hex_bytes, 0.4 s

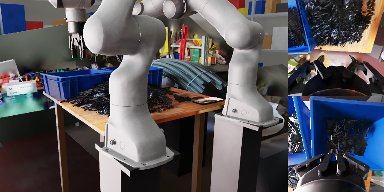R -122 181 1640, -5 100 5, 84 1 54, 9. L -300 94 1195, 0 100 0, 62 0 -78, 85. Camera 337, 0 23 97, 100 0 0

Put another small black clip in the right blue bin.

83D81EB8F7FF7F3803FFB800800800800800800000
